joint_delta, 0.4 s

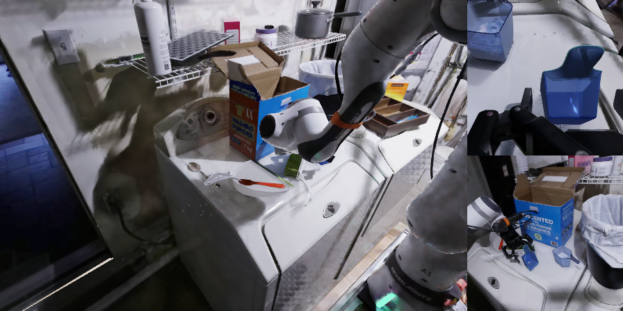R joints -14 7 13 -143 -70 115 -32, 416 -191 51, -7 -84 -54, -100 8 0, 87. Camera 17 517 567, 65 -48 -59, -58 -81 1

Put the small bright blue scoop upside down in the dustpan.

R504496497496500503500499
